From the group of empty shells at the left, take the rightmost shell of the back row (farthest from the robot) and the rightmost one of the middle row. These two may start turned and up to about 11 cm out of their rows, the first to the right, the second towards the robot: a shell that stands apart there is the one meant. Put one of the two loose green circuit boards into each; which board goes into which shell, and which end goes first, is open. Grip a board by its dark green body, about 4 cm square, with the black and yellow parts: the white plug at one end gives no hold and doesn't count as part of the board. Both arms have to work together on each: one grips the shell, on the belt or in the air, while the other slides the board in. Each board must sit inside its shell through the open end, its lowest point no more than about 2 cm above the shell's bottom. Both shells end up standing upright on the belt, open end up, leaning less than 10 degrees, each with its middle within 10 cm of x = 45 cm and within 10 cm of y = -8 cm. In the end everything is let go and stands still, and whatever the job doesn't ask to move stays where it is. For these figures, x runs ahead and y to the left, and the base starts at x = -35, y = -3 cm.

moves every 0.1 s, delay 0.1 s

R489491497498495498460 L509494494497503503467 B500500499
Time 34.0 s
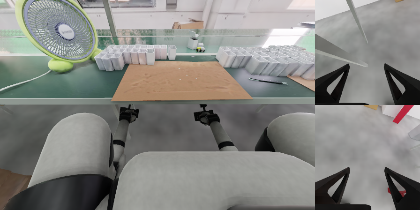C546 R591662379518568571597476499089e575604265 L445656385486564575597522500089e455605267

R476480495497491496460 L519487487494507506467
R470474495497488496460 L523483485493509507480
R482487495497492497472 L511491489495505505500
R487493487496493495488 L509497487496505506500
R480490480495491493500 L515498482494508508500e495501490
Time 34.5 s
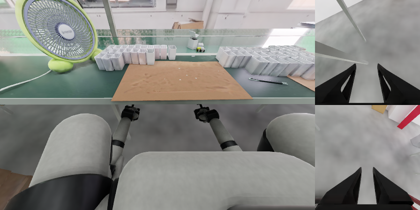C546 R582653377512571570595471512027e580603262 L452650381487569571595529489055e452604265

R472484480497489494500 L521497480494509508500e494500491
R477488477497489493500 L519499480494509508500
R481492472495489491500 L517501479494509509500
R480494471495489492500 L514500480495509509500
R481493471496490492500e514494489 L514499480496509508500
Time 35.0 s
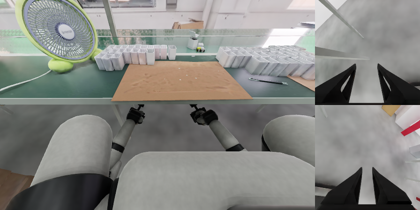C546 R570647367508574567587462532025e587601257 L462650371488574566587539471055e447603261

R483493469496490491500e514493489 L513499478495509509500
R481495469496490492500 L513500478495509509500
R483496468496490492500 L513499478496510509500
R486494467496490491500 L511496480497510509500
R486494469496490491500 L510496480497510509500
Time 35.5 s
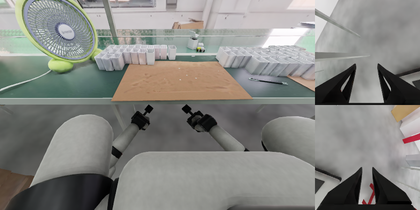C546 R559643352506578563574454549025e595597253 L471650359489578562575547454055e441600260

R489493470497490491500 L510496478496510509500
R491489470498489491500 L510494477496511509500
R492489473498490491500 L509494479497510508500
R494490472498490491500 L508492478496510508500
R495487471498489492500 L508491475496512508500
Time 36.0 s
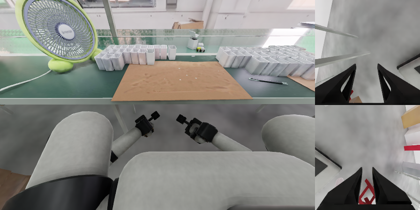C546 R552641335505582557556450566025e603588253 L477648348489581558558553438055e434593261

R497488474498490492500 L507490479497511507500
R499487474497490492500 L503488478496510507500
R499485472497488493500 L505485474495512507500
R503485479499489493500 L503485478497511506500
R506482482499489494500 L499483479497510506500
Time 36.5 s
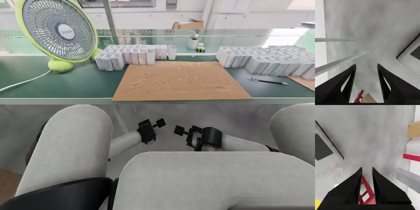C546 R548637318504586551536451579025e611571260 L483643334492584554538552424055e427583265

R504480475497488496500 L500480474495512505500
R507481480498490495500 L500482478496511504500
R512475482499488496500 L495477477495511504500
R512470473497484497500 L495470468493514504500e482440510
R526464473496483496500 L491463467493515502500e483412511
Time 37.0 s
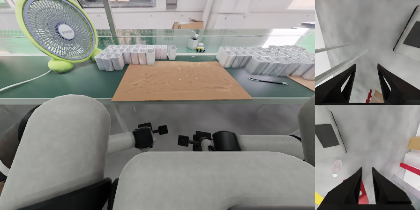C546 R550629303497590544513457589025e614545261 L485634320498589546517545413055e420565268

R527457483498482498500 L486459474495514501500
R532451484498482499500e479416373 L481454481496512500500
R536449480497482501500e456456325 L481455480494510498500
R540445482498483502500e435493323 L479456480494508496500e508413426
R542443479497483502500e427511356 L478455481495507495500e512437400
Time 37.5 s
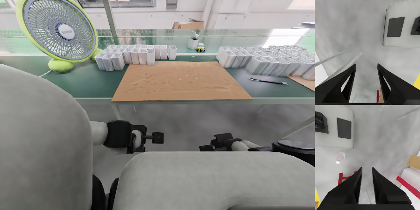C546 R559614291486593533488466593025e610509229 L480619304508594532497532405055e415524264

R547444477496483501500e434515399 L476456484496506494500e516467384
R550444478497484501500e451511439 L475459488497503494500
R541451485499489503500 L477463485496501492500
R527457489499489505500 L478465482495500491500
R523454494500487504500 L477461483496498490500
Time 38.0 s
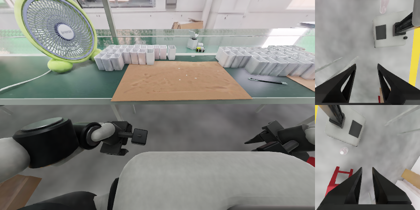C546 R578588283473594522464469588025e588511190 L471599292523596516488519403055e424510213

R524451497501487503500 L476458484495495489500
R514450504503486501500 L482454483496492486500
R505450511505485499500 L485451484497491485500
R490454520508486496500 L491449491499489484500
R481460527510488493500 L496449497501487485500
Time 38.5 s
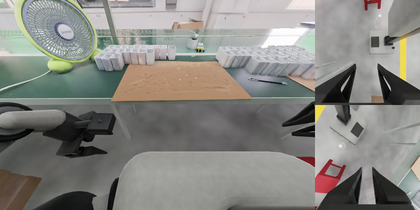C546 R587558285467592520443464574025e591506194 L461574283544589510500511401055e439520187

R470467531510488490500 L501452504502486486500
R465469535511489488500 L503455510503487487500
R466476530509491490500 L505465513503491490500
R471481525507493491500 L504473515503493492500
R474483524506494492500 L502475516503493492500
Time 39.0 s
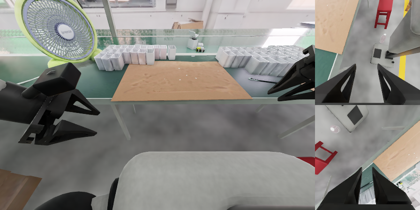C546 R576544299479594529426466558025e598504201 L462553285559578522521511403055e442522184

R481489516504495495500 L500483511502495495500
R481489516504495495500 L501485513502496494500
R479485520505495492500 L500480519502494492500
R475483522505493491500 L499479520503494493500e484498513
R476486520504493492500 L500481520503495492500e484499513
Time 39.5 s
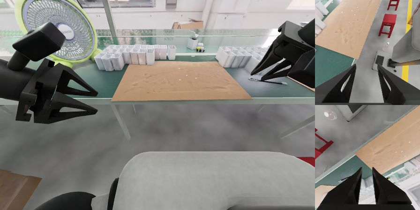C546 R566535311490593536417472548025e604500213 L463542294566568532533512406055e436519189

R478485521504494492500 L500480522503495491500
R474478528505492489500 L498476531503494488500
R471473534506491487500 L497473539503493486500
R473478528504492490500 L496479534503495489500
R482489517501494494500e493491529 L499488523503498493500
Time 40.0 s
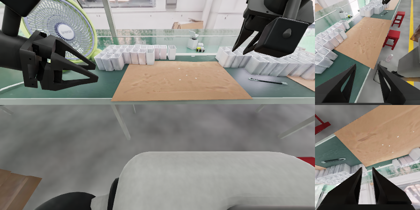C546 R554523324503589545407486535025e607496233 L463530309574552542544509411055e429514198

R490492512501496496500e492492516 L498492516502498494500
R491489509502496496500 L497493513501498495500
R489488506503496497500 L498495511501499496500
R493494505501498498500 L498495510502499497500
R495495505501498498500 L498495508502499497500
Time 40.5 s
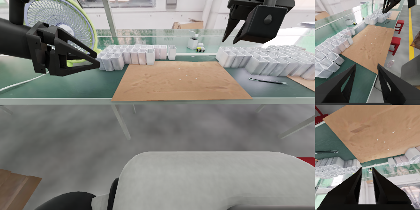C546 R550520330506589546405491530025e605493243 L462526316577545545547507412055e427510203

R495494505501498498500 L498496507501499497500
R495496504501498497500 L498497508501498497500
R495496505501498497500 L498496508501498497500
R496497503e493494501 L498497506
R498498501e494495498 L498499503
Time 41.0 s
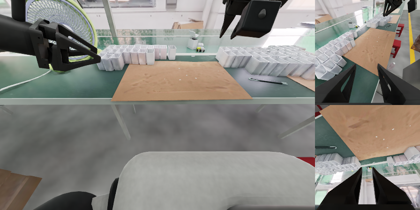C546 R548517332509588547404494528025e604492247 L462524319579541546548506413055e426509206

R498499499 L499498502
R496498500 L499498501
R497500500 L499498501
R497500500 L498498501
R497500500 L498498501
R497500500 L498499501
R497501500 L498499501
R498500500 L498498501
L498498501
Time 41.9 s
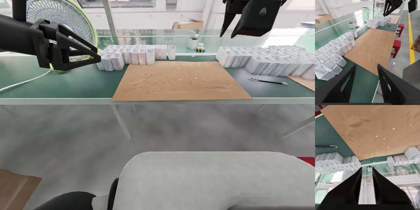C546 R548517332509588547404495528025e603491246 L462524319579541546548506413055e426509206

L498499501
L498499501
L498498501
L498498501
L498499501
L498499501
L498498501
L498499501
L499499501
L498498501
L498499501
L498499501
L498499501
L498498501
L498499501
L499499501 B505499503
L499499501 B509498506
B514497508
B517496509
B518495510
B518495510
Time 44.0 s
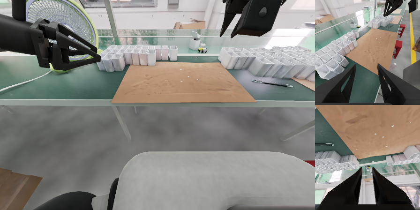C545 R546516331508588548403495525025e603490246 L460523315577541549551506414055e427507201

B518494510
B518494510
B518494510
B518495511
B518495511
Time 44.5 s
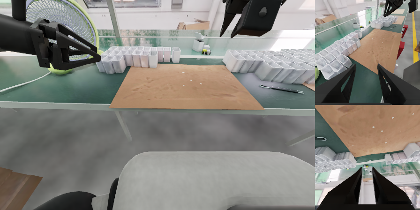C546 R547519335508588548403495525025e604493250 L461526320577541549551506414055e428510206

B518495510
B518494510
B518494510
B518494510
B519495510
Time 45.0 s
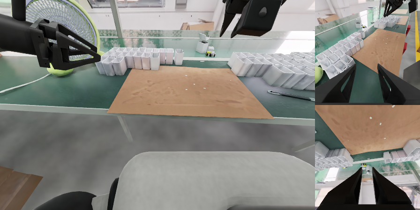C546 R544516332508588548403495525025e601491247 L458523317577541549551506414055e425508203

B519495510
B519495510
B518494510
B518494511
B518494511
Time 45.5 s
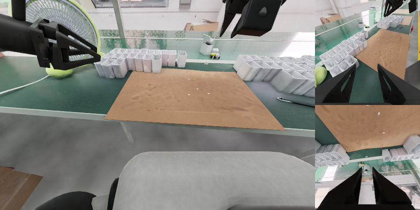C544 R552517338508588548403495525025e609491253 L466524323577541549551506414055e433508209

B518495510
B518495510
B518495510
B518494510
B518494510
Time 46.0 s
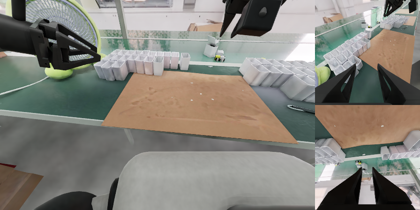C545 R548514338508588548404495526025e605488252 L462521323578541548550506414055e428505210

B518494510
B518494510
B518495510
B518495511
B518495511
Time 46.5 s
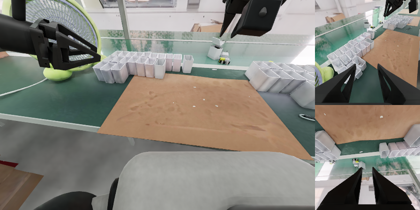C546 R543515334508588548403495525025e600489249 L457522319577541549551506414055e423506205

B513495507
B508496504
hold
hold
hold
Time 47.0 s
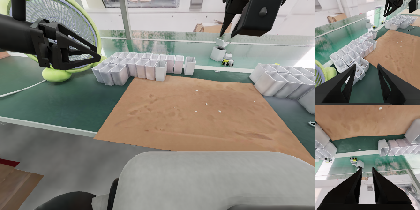C546 R547517335509588547404495526025e603492249 L461524321578541548550506414055e426509207

hold
R504495499493497501500
R508490498486494501500
R512486499485495500500
R510491498484494500500
R509489498484493500500
R509481497487493498500
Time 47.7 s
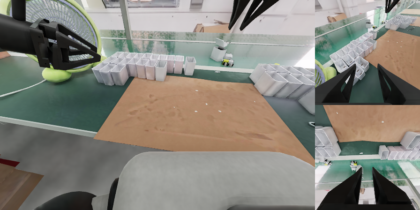C546 R552515334501597523402496519025e595487255 L461524321578541548550506414055e426508207

R500470495494493499500e403455498
R505466499497495496500e421458502
R513464502502497495500e445460503
R507467502502496495500e471465505 L500497499
R498478501496496497500 L502495499
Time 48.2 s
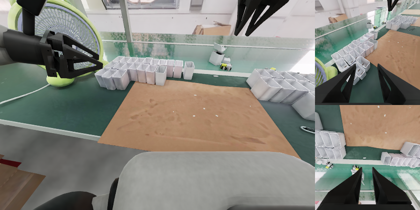C546 R558516331499600509401498511025e570477255 L461530320578540549551507414055e428509205

R498488498494496500500 L502496499
R504494498492498500500 L502496498
R506492499492498500500 L501496498
R507490498494498500500 L501496499
R507492497493498500500 L501496499
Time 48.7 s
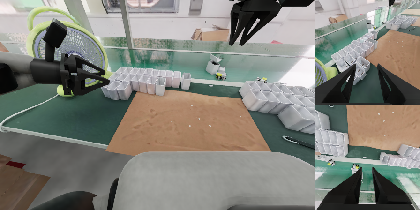C547 R556523331500600501400500506025e570478259 L461542320578539549551507414055e427509206

R506492498493498500500 L501496499
R506491497494498500500 L501496499
R506491497494498500500 L500497500
R506492499493498500500 L501497500
R507492497493498500500 L501497499
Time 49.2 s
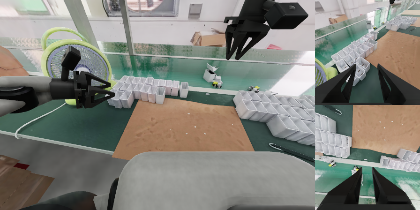C545 R558531332500600492400500503025e574479265 L461552321578539549550507414055e426506211

R506492497493498500500 L501496499
R505491499493498500500 L500497499
R503493499495498500500 L501497498
R502495498 L501497498
R502497498 L501498499
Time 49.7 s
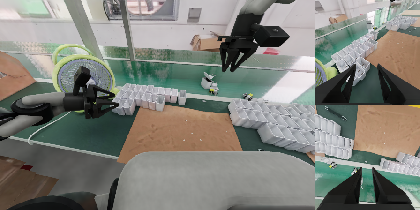C546 R559541330500599483400500500025e576483268 L460563319578539549551507414055e423506214

R502499499
R502501499 L500502499
R502501499 L500502499
L501502499
L501502498
L501502498
L501502498
L501502498
L501502498
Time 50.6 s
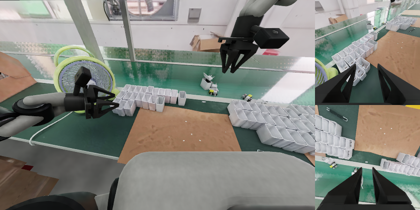C546 R559542330500598482400500499025e576483268 L460564319578539549551507414055e423506215

hold
hold
hold
R498502501502501500500
R497504502505501500500
R493505503507502500500
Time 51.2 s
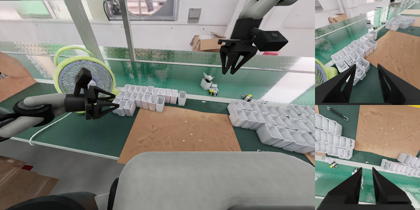C546 R560544330501599484400501499025e577483268 L460565319578540549550507414055e423506215

R492506505509503501500
R490514507512504500500
R487520509515505500500
R483524509515504501500
R481525511514504501500
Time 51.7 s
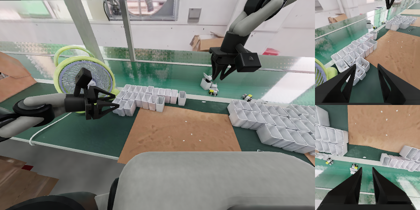C546 R554552333503600504400503504025e584483261 L460565319578540549550507414055e423506215

R481522512513503501500
R480523512511502500500e504502502
R479524513511503500500e503503506
R481525511509503501500
R485517507506501501500
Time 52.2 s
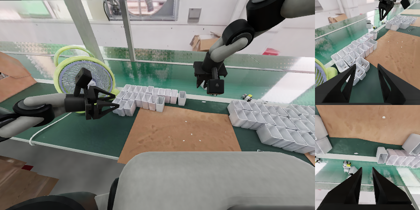C546 R545563339504597524400502509025e587484260 L460565319578540549550507414055e423506215

R488513508504500500500
R488513507
R488512506502500500500
R490510505
R492508504
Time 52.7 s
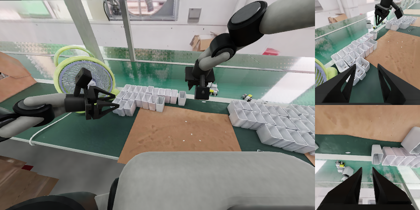C546 R538569343504595532401500511025e585485265 L460565319578540549550507414055e423506215

R493507504501500500500
R493505505
R494505505502500500500
R494506505
R495505503
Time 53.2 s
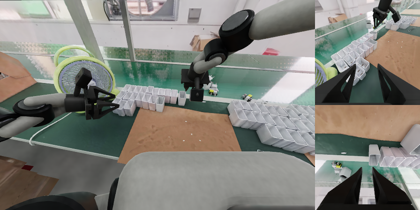C546 R536572344504594533401500511025e584486267 L460565319578540549550507414055e423506215

R496504501
R498501502
R499500502
hold
hold
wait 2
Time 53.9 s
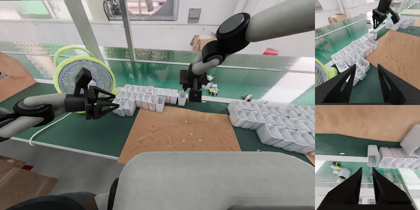C546 R534573345504594533401500511025e583486269 L460565319578540549550507414055e423506215

hold
hold
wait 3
R500508504
R501516507501499500500
R501513504
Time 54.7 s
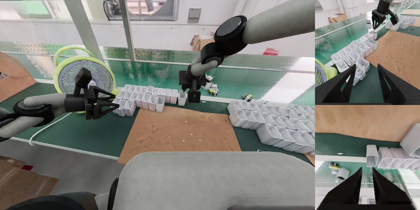C546 R534575346503594534400500510025e583486270 L460565319578540549550507414055e423506215

R501511503
R500509506
R500508505
R500508502
R501507502
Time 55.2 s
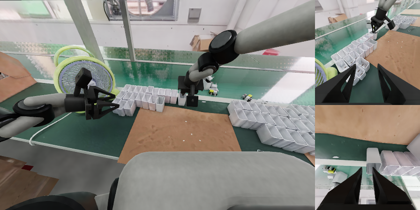C546 R534581348503594534400500509025e582489274 L460565319578540549550507414055e423506215

R501507501
R501506501
R500506501
R500506501
R500504501
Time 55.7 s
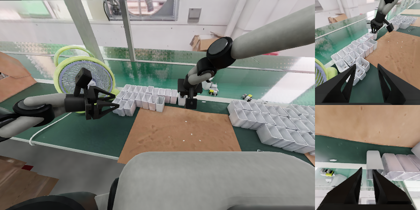C546 R534585348503594534400500510025e582490276 L460565319578540549550507414055e423506215

hold
hold
hold
hold
R501499501500500500495
R500499500500500500495
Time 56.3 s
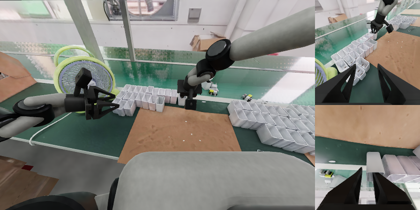C546 R534586348503594534400500510024e582490276 L460565319578540549550507414055e423506215

R500499500500500500492
R500499499500500500492
R500499499500500500492
R500499499500500500494
R500499499499500500495
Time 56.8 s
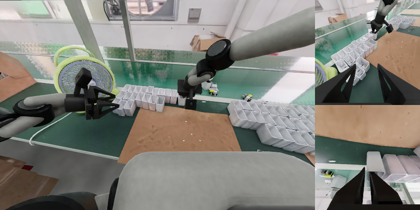C546 R534586348503594534400500510009e582490276 L460565319578540549550507414055e423506215

R500499499500500500495
hold
hold
hold
R500499500500500500506
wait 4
R503495499
R506492499
R516488501
R524483504
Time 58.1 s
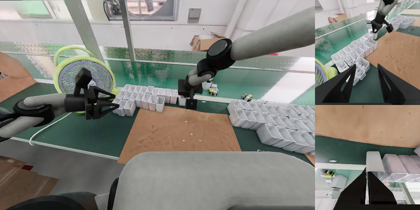C546 R535586348503594534400500510002e582490276 L460565319578540549550507414055e423506215

R528484513505505499500
R528486520511509499500
R520491519513512499500
R513493516513514500500
R508494515510514501500
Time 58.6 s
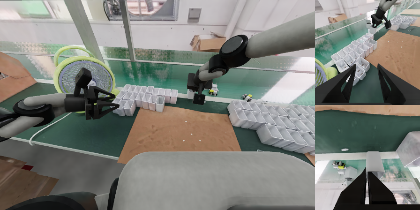C546 R547580356509588547403498523002e586489271 L460565319578540549550507414055e423506215

R508496514507513501500
R506497511505511502500
R502500504501505501500
R501501503500504501500
R501501505500506501500
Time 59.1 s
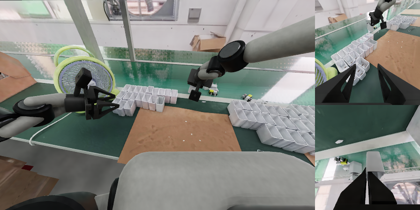C546 R551578362516583554408492539002e586490272 L460565319578540549550507414055e423506215

R501501507500507501500
R501499508501506501500
R501498508501506501500
R502499507500507501500
R500498505500504501500
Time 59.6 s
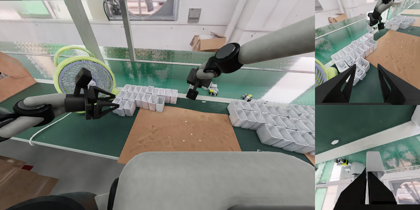C546 R552579364519582553412490547002e585491274 L460565319578540549550507414055e423506215

R499499502
hold
hold
R499498501
R499498501
hold
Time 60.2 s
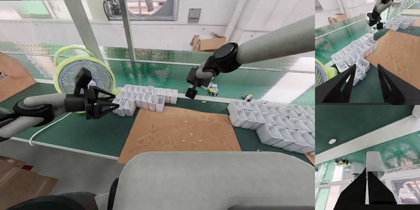C546 R552579366520582553414489550002e585492275 L460565319578540549550507414055e423506215

hold
hold
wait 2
R502499509501508502500
R503500518501516504500
R502501522499519505500
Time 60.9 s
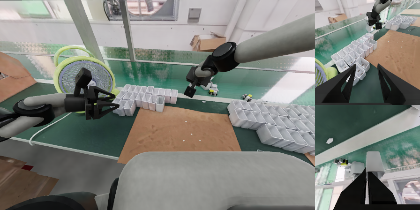C546 R552579367522583552416488554002e585492276 L460565319578540549550507414055e423506215

R500504519497518505500
R499504518496518505500
R499505517496518504500
R498504517495518504500
R497505515494517504500
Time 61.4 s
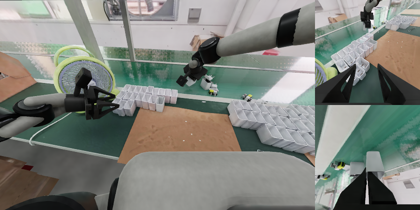C546 R553579379531587538444485581002e578499288 L460565319578540549550507414055e423506215

R497505514493517503500
R497506513492517503500
R496507512492517503500
R495507511492517502500
R495508510493512501500
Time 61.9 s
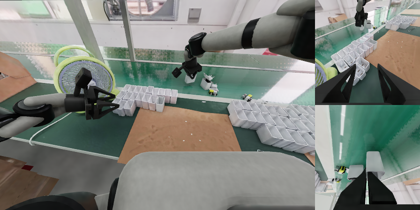C546 R553581386534592518470492595002e570506297 L460565319578540549550507414055e423506215

R494508509496506501500
R496507508498504500500
R497505506498503500500
R497503504
R497503503
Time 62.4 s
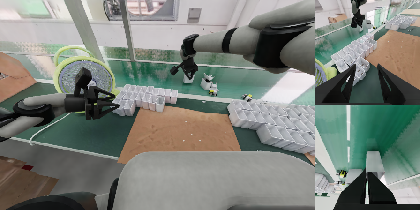C546 R551584390534594505486499599002e561513303 L460565319578540549550507414055e423506215

R499505504
R499506504
R499504503
R499502501
hold
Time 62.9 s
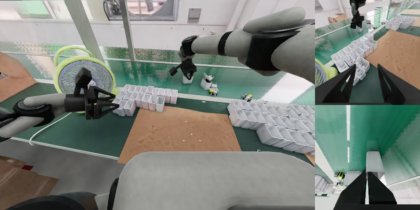C546 R551586392534594505486499599002e559515304 L460565319578540549550507414055e423506215

R499501500500499500525
R500501500500499500525
R500501500500499500516
hold
hold
